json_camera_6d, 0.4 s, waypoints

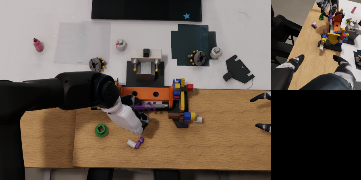R 314 63 972, -83 24 50, -16 -97 20, 58, tips 11 85 165, 13 159 178, -5 101 117, -19 108 113, -38 117 111. L 11 49 1059, 53 -37 76, -1 90 44, 16, tips 11 106 157, 12 150 160, 26 112 111, 34 109 111, 57 108 108. Camera 1117, 0 -35 -94
{"right": {"position": [0.314, 0.063, 0.972], "rotation": [-0.528, -0.088, -0.845, -0.162, -0.966, 0.201], "gripper": 0.058, "thumb": [0.011, 0.085, 0.165], "index": [0.013, 0.159, 0.178], "middle": [-0.005, 0.101, 0.117], "ring": [-0.019, 0.108, 0.113], "little": [-0.038, 0.117, 0.111]}, "left": {"position": [0.011, 0.049, 1.059], "rotation": [0.849, 0.246, -0.468, -0.014, 0.896, 0.445], "gripper": 0.016, "thumb": [0.011, 0.106, 0.157], "index": [0.012, 0.150, 0.160], "middle": [0.026, 0.112, 0.111], "ring": [0.034, 0.109, 0.111], "little": [0.057, 0.108, 0.108]}}

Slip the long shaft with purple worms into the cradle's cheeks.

{"right": {"position": [0.314, 0.063, 0.972], "rotation": [-0.528, -0.088, -0.845, -0.160, -0.966, 0.201], "gripper": 0.064, "thumb": [0.011, 0.086, 0.165], "index": [0.013, 0.158, 0.178], "middle": [-0.005, 0.101, 0.117], "ring": [-0.019, 0.108, 0.113], "little": [-0.038, 0.117, 0.111]}, "left": {"position": [0.016, 0.051, 1.086], "rotation": [0.843, 0.298, -0.449, -0.070, 0.887, 0.457], "gripper": 0.000, "thumb": [0.011, 0.106, 0.157], "index": [0.012, 0.150, 0.160], "middle": [0.026, 0.113, 0.111], "ring": [0.034, 0.109, 0.111], "little": [0.057, 0.108, 0.108]}}
